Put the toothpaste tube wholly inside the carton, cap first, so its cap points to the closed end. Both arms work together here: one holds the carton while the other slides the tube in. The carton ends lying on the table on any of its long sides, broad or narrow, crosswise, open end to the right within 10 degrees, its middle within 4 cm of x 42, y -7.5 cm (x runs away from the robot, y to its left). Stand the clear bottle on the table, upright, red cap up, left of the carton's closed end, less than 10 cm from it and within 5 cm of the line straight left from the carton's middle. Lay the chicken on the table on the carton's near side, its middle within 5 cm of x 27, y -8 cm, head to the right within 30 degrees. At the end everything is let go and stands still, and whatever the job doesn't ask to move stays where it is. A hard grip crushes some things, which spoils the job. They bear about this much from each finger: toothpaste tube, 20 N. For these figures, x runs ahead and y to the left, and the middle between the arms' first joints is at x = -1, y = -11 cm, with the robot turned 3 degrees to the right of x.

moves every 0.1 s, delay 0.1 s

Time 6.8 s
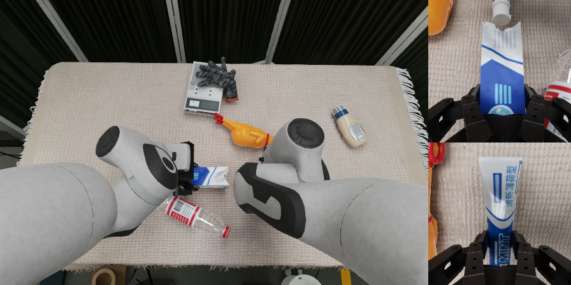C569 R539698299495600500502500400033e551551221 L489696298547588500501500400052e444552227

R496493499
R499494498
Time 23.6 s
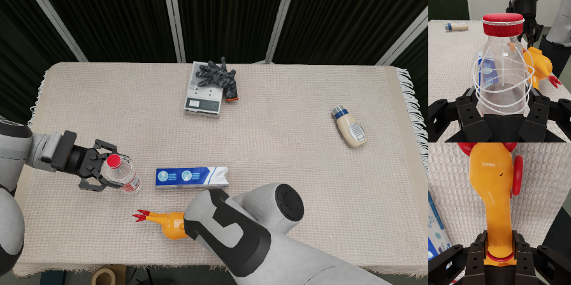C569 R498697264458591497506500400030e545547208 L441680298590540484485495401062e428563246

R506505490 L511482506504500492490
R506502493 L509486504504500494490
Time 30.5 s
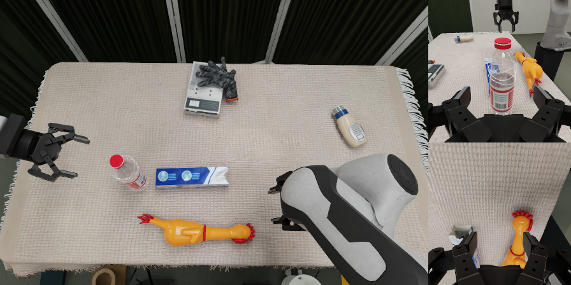C569 R539677274460591499503500400062e556544185 L418667304593534485484499401085e417567248

hold
hold
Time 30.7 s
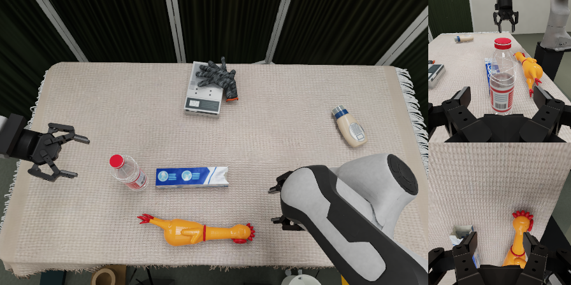C569 R539677274460591499503500400062e556544185 L418667304593534485484499401085e417567248

hold
hold
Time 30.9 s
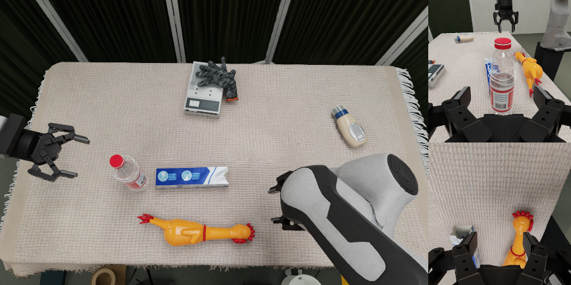C569 R539677274460591499503500400062e556544185 L418667304593534485484499401085e417567248

hold
hold
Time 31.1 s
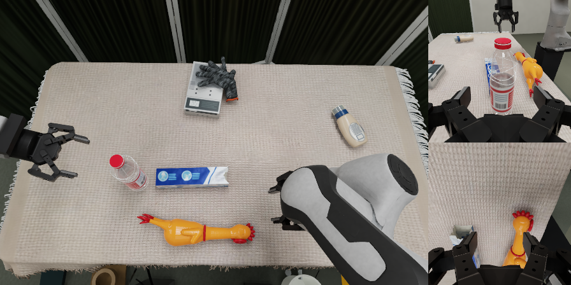C569 R539677274460591499503500400062e556544185 L418667304593534485484499401085e417567248

hold
hold
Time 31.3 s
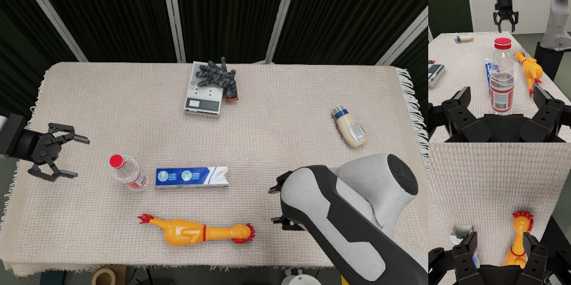C569 R539677274460591499503500400062e556544185 L418667304593534485484499401085e417567248

hold
hold
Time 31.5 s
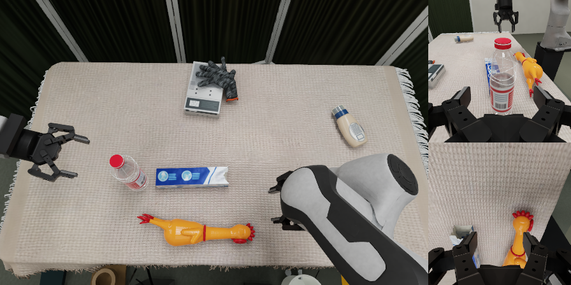C569 R539677274460591499503500400062e556544185 L418667304593534485484499401085e417567248

hold
hold
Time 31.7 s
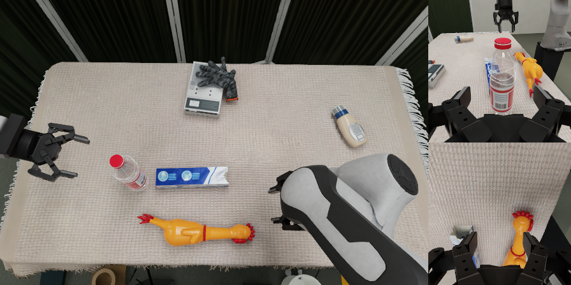C569 R539677274460591499503500400062e556544185 L418667304593534485484499401085e417567248

done
